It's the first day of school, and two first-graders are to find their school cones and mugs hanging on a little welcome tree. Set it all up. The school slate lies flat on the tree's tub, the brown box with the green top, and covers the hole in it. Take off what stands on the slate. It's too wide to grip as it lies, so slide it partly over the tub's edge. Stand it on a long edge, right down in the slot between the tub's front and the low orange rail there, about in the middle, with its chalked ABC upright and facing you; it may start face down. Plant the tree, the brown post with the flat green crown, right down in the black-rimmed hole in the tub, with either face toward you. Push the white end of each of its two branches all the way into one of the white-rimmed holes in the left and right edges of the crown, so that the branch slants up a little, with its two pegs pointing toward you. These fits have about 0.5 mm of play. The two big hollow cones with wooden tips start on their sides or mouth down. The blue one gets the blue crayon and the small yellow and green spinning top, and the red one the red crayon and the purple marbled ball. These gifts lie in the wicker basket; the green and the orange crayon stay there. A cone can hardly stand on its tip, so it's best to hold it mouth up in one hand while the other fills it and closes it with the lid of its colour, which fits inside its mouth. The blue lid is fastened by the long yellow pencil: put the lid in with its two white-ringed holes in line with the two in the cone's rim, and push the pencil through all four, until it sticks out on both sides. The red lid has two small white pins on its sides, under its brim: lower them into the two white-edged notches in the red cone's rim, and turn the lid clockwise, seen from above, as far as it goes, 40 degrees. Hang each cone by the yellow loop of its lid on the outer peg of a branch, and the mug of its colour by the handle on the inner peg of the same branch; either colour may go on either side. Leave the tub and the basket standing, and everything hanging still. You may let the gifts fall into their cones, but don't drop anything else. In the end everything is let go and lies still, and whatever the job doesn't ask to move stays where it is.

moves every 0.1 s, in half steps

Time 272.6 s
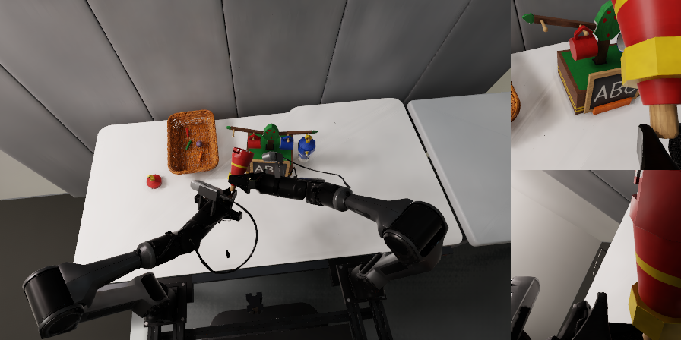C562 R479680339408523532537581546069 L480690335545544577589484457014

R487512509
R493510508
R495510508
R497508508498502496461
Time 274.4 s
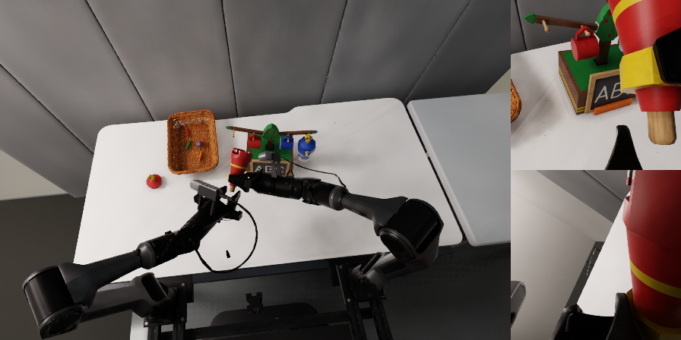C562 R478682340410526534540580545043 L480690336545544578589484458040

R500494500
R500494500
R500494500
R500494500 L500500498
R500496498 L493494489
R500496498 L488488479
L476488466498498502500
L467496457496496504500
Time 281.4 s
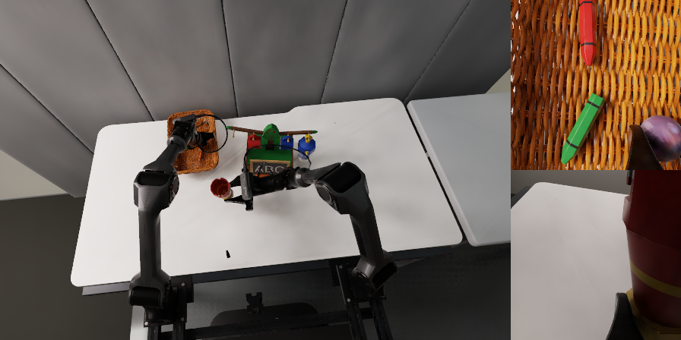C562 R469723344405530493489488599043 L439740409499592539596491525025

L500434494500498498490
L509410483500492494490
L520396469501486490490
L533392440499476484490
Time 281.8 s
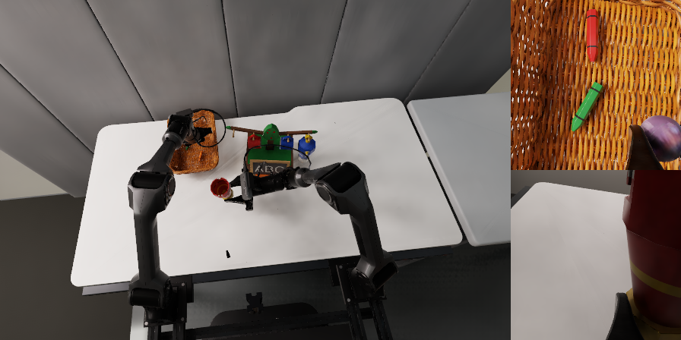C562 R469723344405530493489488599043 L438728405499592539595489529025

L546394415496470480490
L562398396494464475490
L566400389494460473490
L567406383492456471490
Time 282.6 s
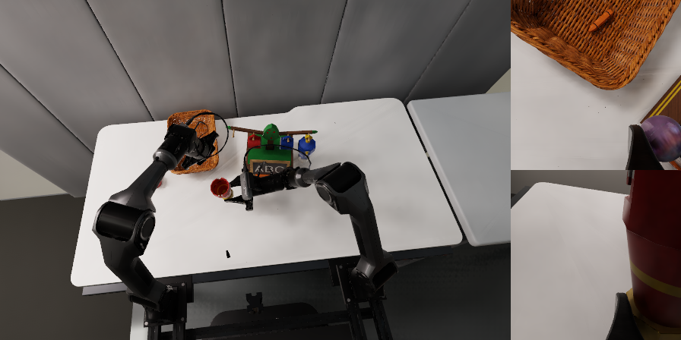C562 R469723344405530493489488599043 L457700369508594534564469570025

L564446364485436463490
L554468372482438467490
L543486383482444471490
L530504416486458479490
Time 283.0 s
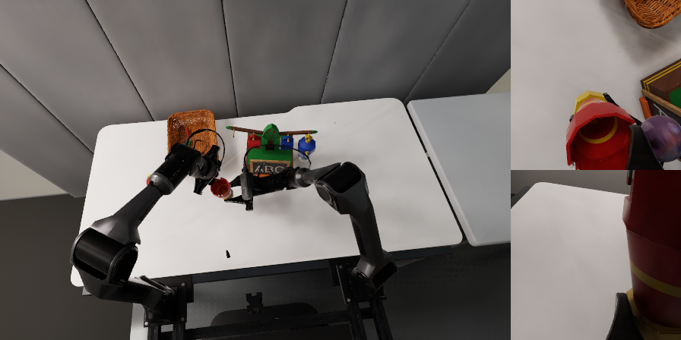C562 R469723344405530493489488599043 L464696350513595530532468589025

L524516444489470485490
L518516473497484490490
L517510491500492494490
L514500499
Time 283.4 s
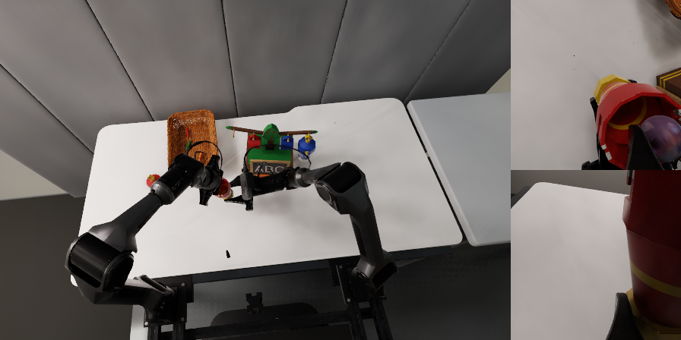C562 R469723344405530493489488599043 L466699345514595528522470593025

L512494501
L508494499
L508494499
L508494499
L508494499
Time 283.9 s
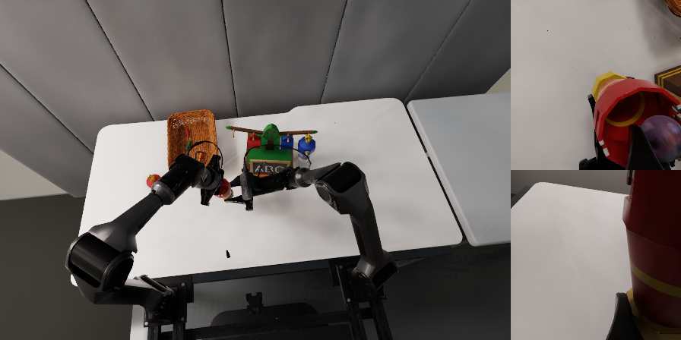C562 R469723344405530493489488599043 L467699345515595528522469593025

L506496498
L504496500
L502496500
L500496500
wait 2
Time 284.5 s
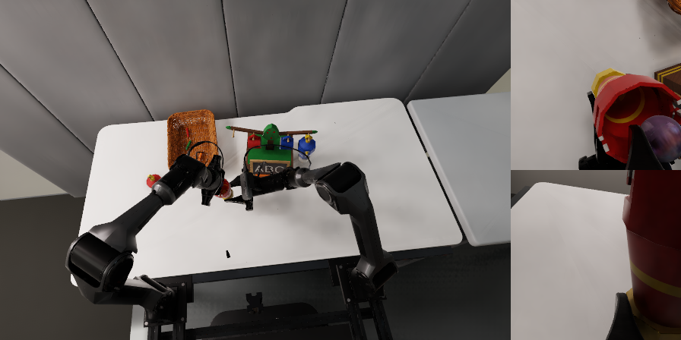C562 R469723344405530493489488599043 L468699345515595528521469593025

L500498500500500500525
L500498500500500500525
L500498500500500500516
hold
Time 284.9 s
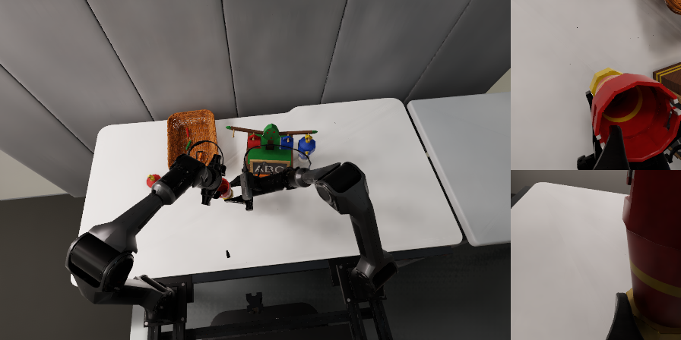C562 R469723344405530493489488599043 L468699345515595528521469593049

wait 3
L498498498
hold
L494486500500502502500
L490476501502504502500
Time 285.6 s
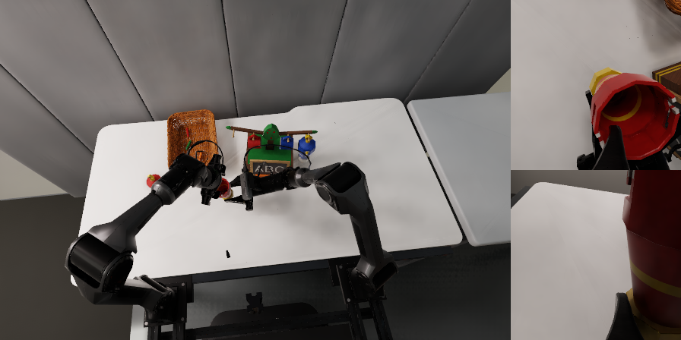C562 R469723344405530493489488599043 L468698345515595528521469593049

L472472526507516511479
L456474551513526519479
L435494589516538531490
L421518616517546541500
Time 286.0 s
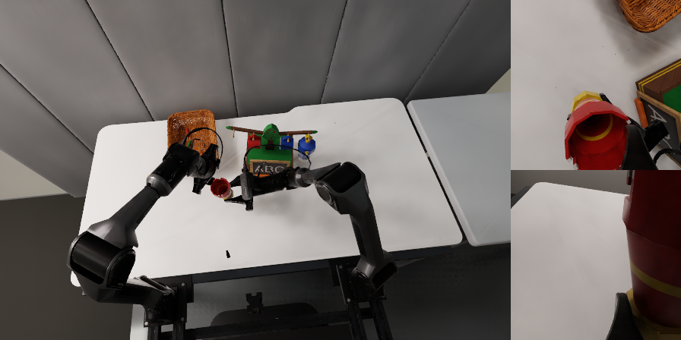C562 R469723344405530493489488599043 L462693354511594533538466586029

R498482502502500502490 L416540630515552545500
R496466506506500504490 L415548638515554545500
R495434508513500509490 L419554640515552543500
R493406512519500513490 L421560641513550541500
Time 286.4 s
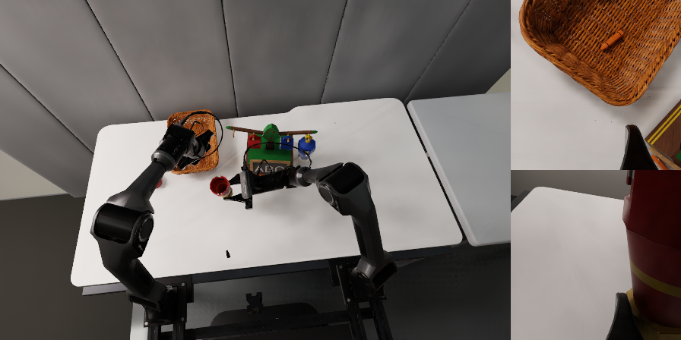C562 R468718344404528494489484598043 L449701375499593537567473569029

R493406510519500513490 L423566639511548541500
R496418506517500511490 L424572637509548541500
R498448504512500507490 L426578633507546539500
R500470502506500504490 L428582631505544538500
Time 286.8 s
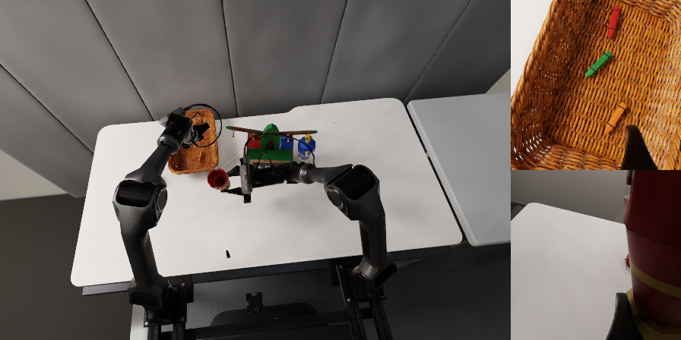C562 R467707346403523496491476597043 L438714397490590542587487548029

R500484500 L433586621505540536500
R500488500 L436586612503536534500
R500488500 L447572586504528528500
R500488500 L457558563502522522500
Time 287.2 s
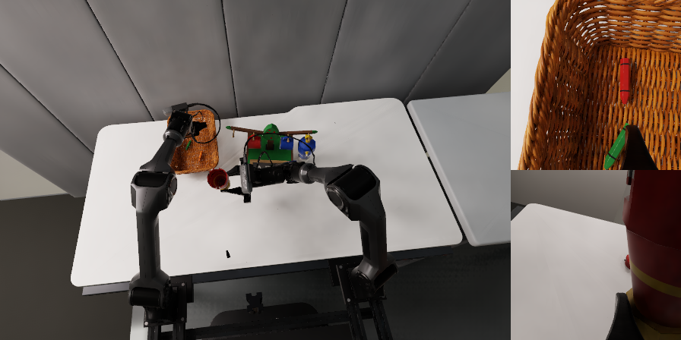C562 R467707346403523496491476597043 L430727413484588545595501532029

R500490500 L471532536501512512500
R500494500 L481514519502506506500
L483504507
L486502503
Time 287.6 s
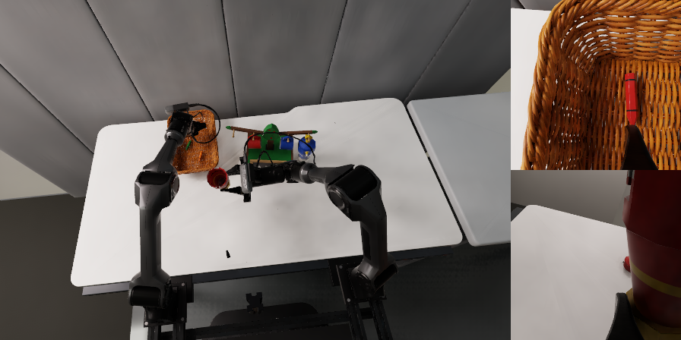C562 R467705346403523496491475596043 L428731417483587546596504527029

L488502503
L488502503
L490504501
L492504499
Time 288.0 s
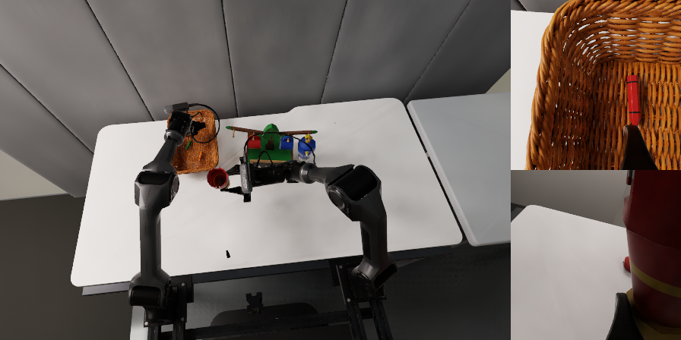C562 R467705346403523496491475596043 L427731417483587546596505527029

L496502500
hold
hold
hold
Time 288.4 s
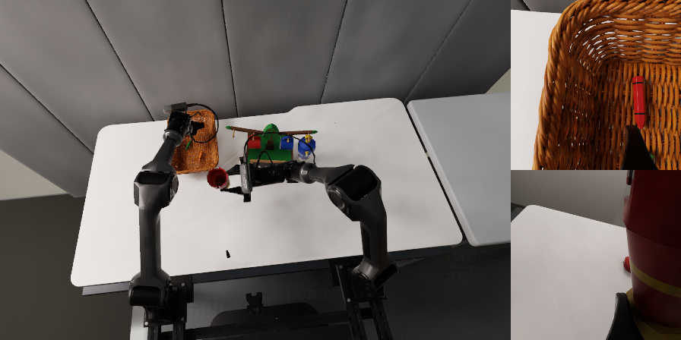C562 R467705346403523496491475596043 L426731417482587546596505527029

hold
L498512506
L495520514500502500500
L492530521
L492534527502502498500
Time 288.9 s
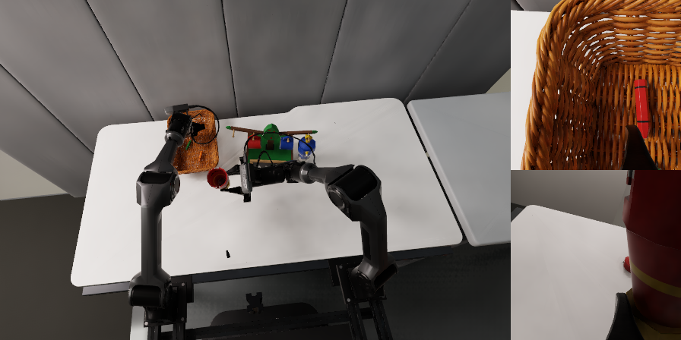C562 R467705346403523496491475596043 L426735420482587547597506525029

L492532525
L494530522
L497520514
L499512508
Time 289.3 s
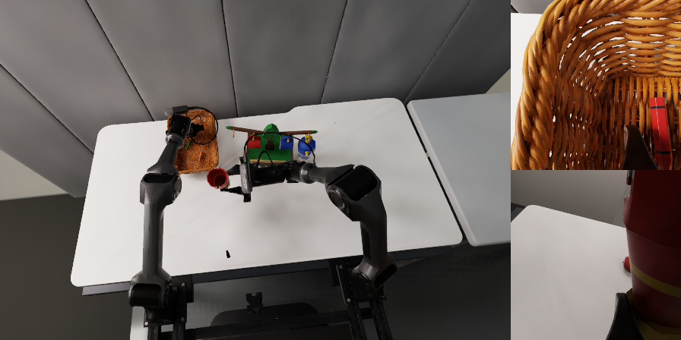C562 R467705346403523496491475596043 L424740423482586548597506525029

L502504504
hold
L502498498
L502498496
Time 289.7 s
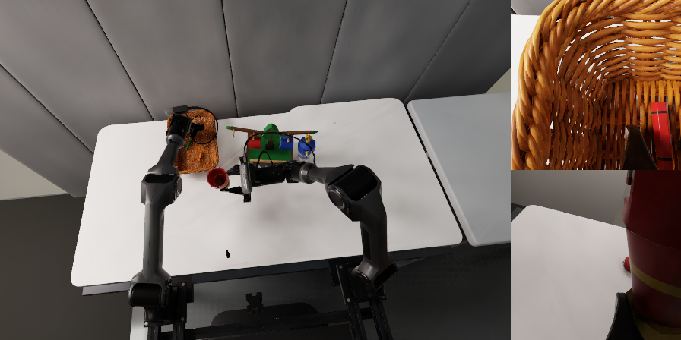C562 R467705346403523496491475596043 L423741424482586548597506525029

L502498498
L502498498
L502498498500500498472
L500498500500500500472
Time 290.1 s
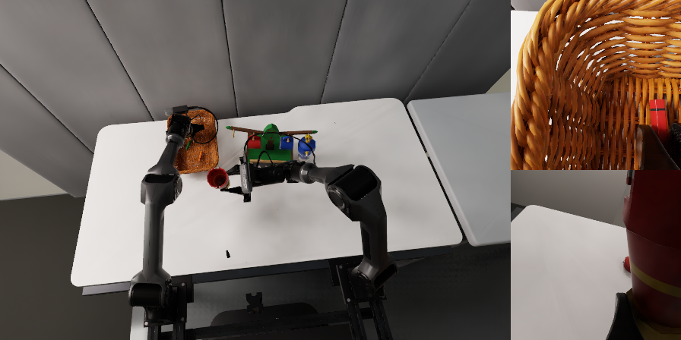C562 R467705346403523496491475596043 L424741423483587547597505526011

L500498500500500500487
L500498500502502500493
L500498502502500500493
L502498502500500500493
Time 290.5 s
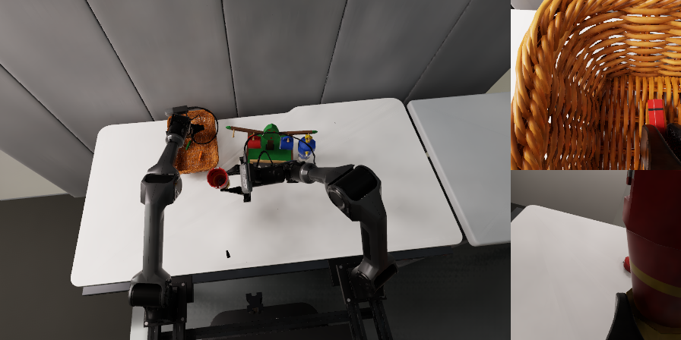C562 R467705346403523496491475596043 L424741423483587547597505525009

hold
hold
hold
hold
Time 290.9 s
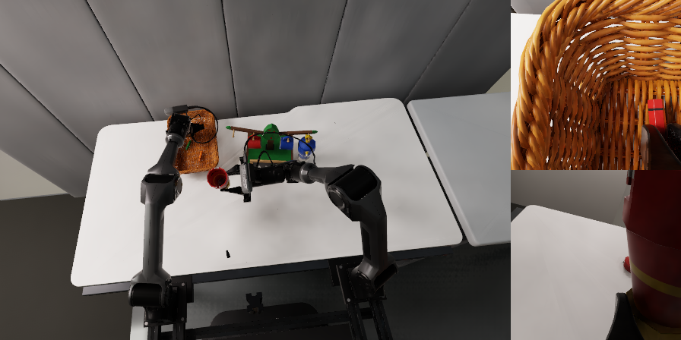C562 R467705346403523496491475596043 L424741423483586547597505525009

hold
hold
hold
hold
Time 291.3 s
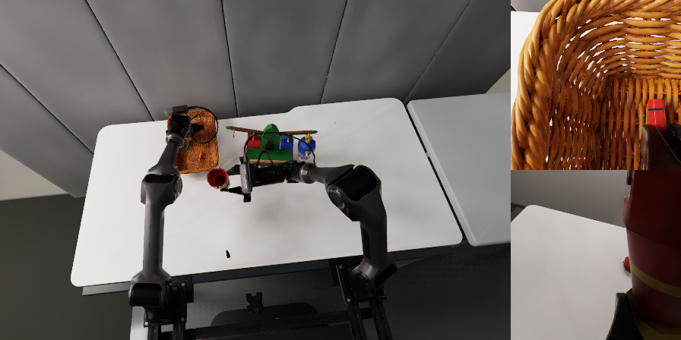C562 R467705346403523496491475596043 L424741423483587547597505525009

R507494519492512505490 L500486500
R513488535483524509490 L500474500
R526482558473540514490 L502452496
R533480573466550520490 L502432496
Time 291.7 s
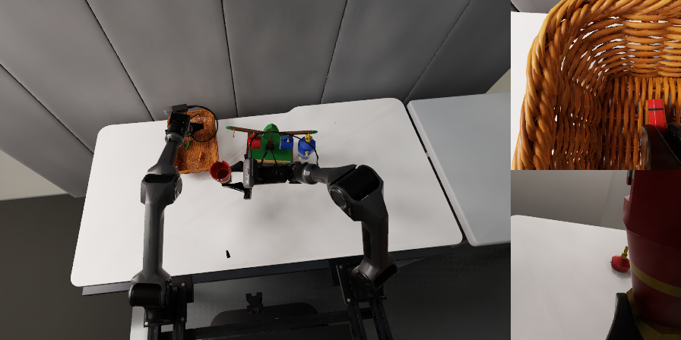C562 R469703351402518508505484599043 L424738423483587546597505526009

R535484571469548518490 L511406485503494492493
R534490561473542514490 L520392471503490486493
R521494538483526509490 L538384449502480476493
R511500519492514503490 L551384430501472466493
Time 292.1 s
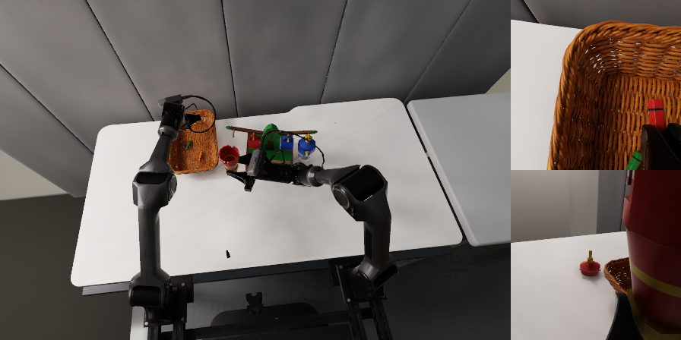C562 R473701359404513525525498597043 L426721418487588546595498532009

R505502508 L566388417499462456493
R504504504 L575390411500456450493
R502504504 L581396408500450444493
R502504504 L583400406498446440493
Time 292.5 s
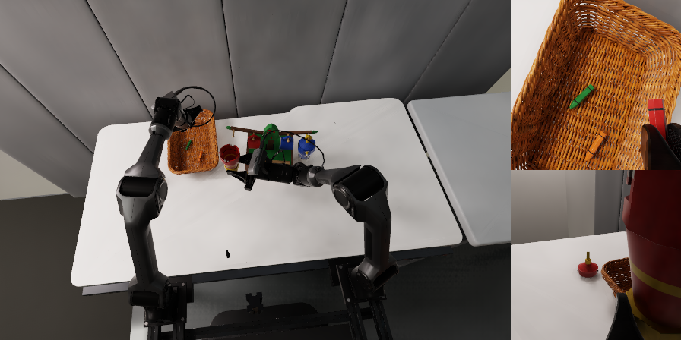C562 R473701360404513526527499596043 L437702404500590544579473555009

R502504504 L589404406497442434493
R502504502 L591406405495440429493
R502504500 L595410403491438427493
L595414403488438425493
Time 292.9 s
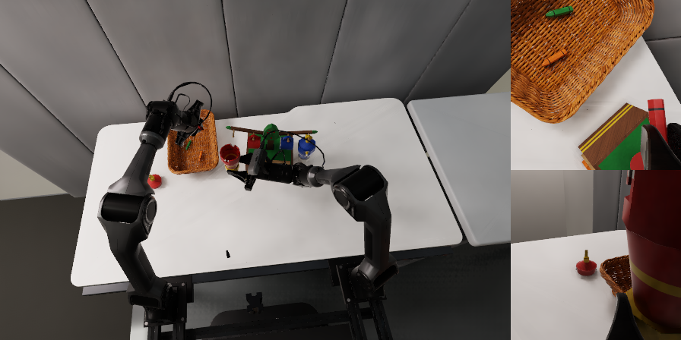C562 R474702360405514527527500596043 L450688390516588545547453575009

L598418401482440422493
L600422399480442420493
L598436401478446424493
L593448405475450426493
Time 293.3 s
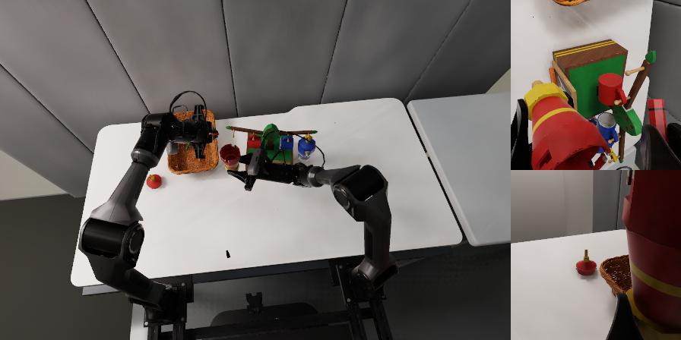C562 R474702360405514527528500596043 L467673372539580545493454588009

L574476425480462442493
L556498442483472455493
L533522466492484473493
L517534483497490486493
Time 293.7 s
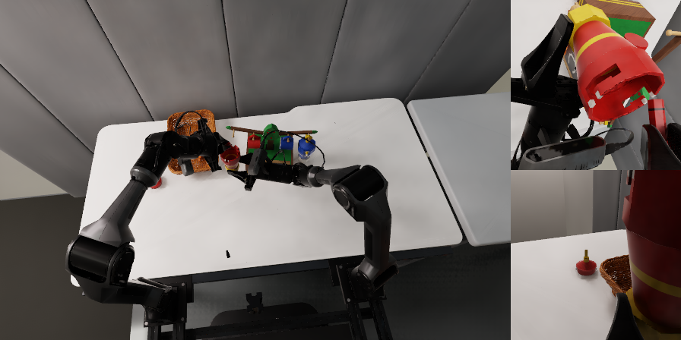C562 R474702360405514527528500596043 L475673363550574545471466589009

L508530495500494494493
L504524498
L504512498
L504506498
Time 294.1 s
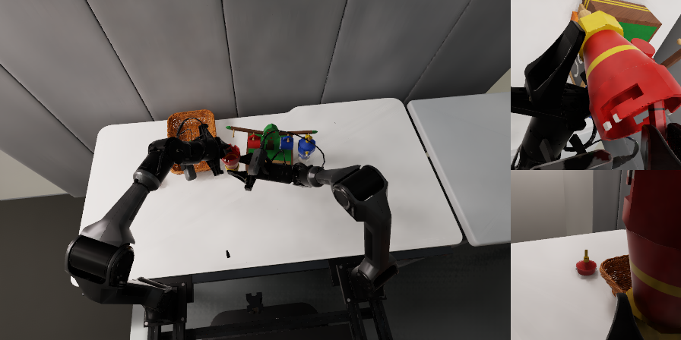C562 R474702360405514527528500596043 L476677363550574546468467589009

L504500498
L504500498
L504500498
L502500498
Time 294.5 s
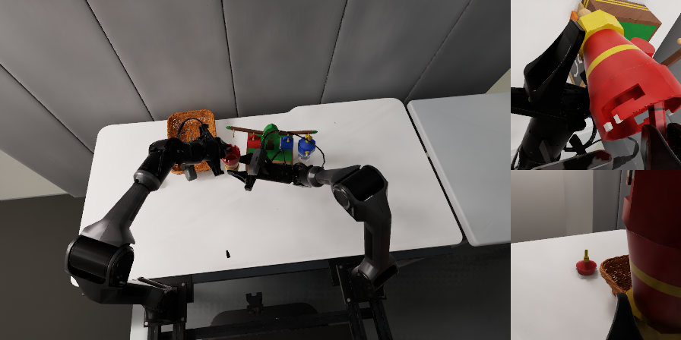C562 R474702360405514527528500596043 L476678363550573546468467589009

hold
hold
hold
hold
hold
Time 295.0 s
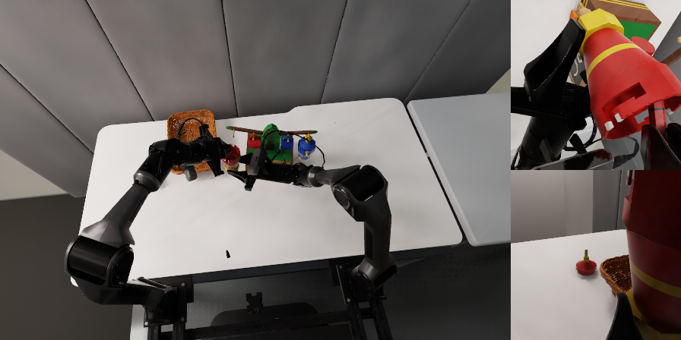C562 R474702360405514527528500596043 L476677362550573546468466588009

L500500500500500500524
L500500498500500500524
L500500498500500500517
hold
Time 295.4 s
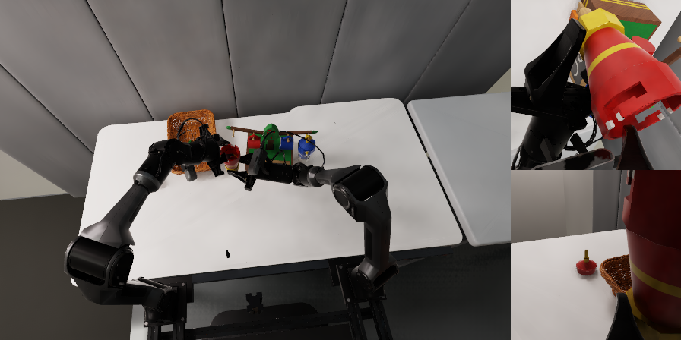C562 R474702360405514527528500596043 L476677362550573546468466588032

hold
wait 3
L498498498
L486490493502502502500
R500500500 L475484488504506506500
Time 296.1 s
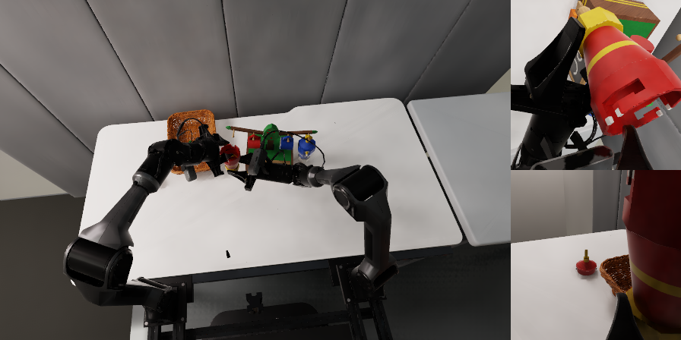C562 R474702360405514527528500596043 L476677362550573547468466588032

R500508498506500494490 L449494488515516517517
R500518494511500491490 L429506489524526528517
R501526492515500487490 L408530495535540545508
R501528492517502485490 L396546500540548557500
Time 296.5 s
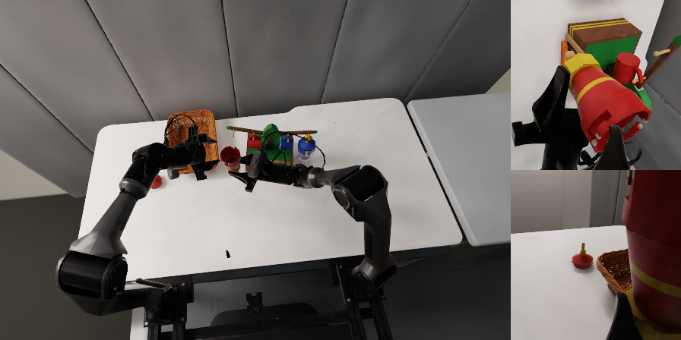C562 R475704360406516529528493596043 L465678360546573550490448585048

R499520492513500489490 L389558504543554563500
R498512494506500494490 L385562507543556567500
R498504496 L383564509539558569500
R498502498 L383566509535560569500
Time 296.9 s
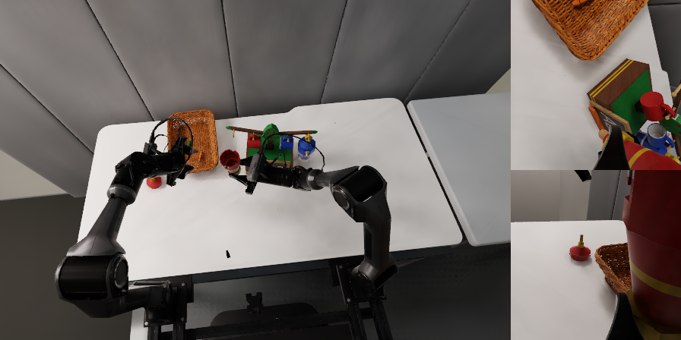C562 R475706359406518530528489595043 L446688361535576554537435567048

R496502498 L381572511531562570500
R496502498 L381582511525562570500
R496502498 L379586509519564570500
L379588509515564567500
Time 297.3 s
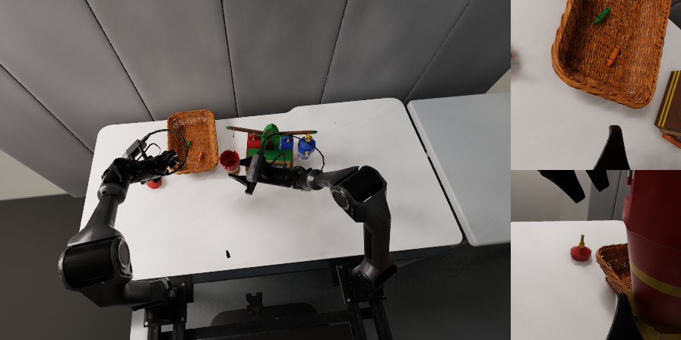C562 R475706359406518530528489595043 L427700362525580555579451536048

L379592507511568567500
L379596505509568565500
L385598503507570561500
L390594502506568559500
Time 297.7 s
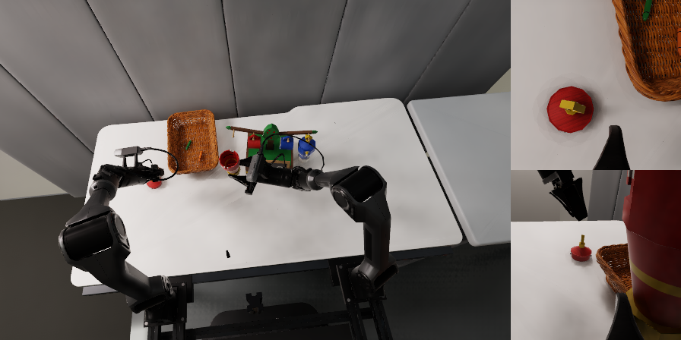C562 R475706359406518530528488595043 L408716362517584551598482498048

L411576503503556546500
L430556503501544536500
L458530505501524520500
L476514504501510508500
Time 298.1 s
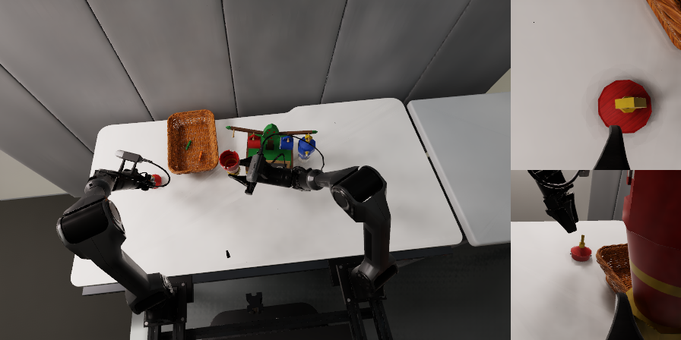C562 R475706359406518530528488595043 L399725362512587548597501474048

L488504503
L490502503
L490504501
L490504501
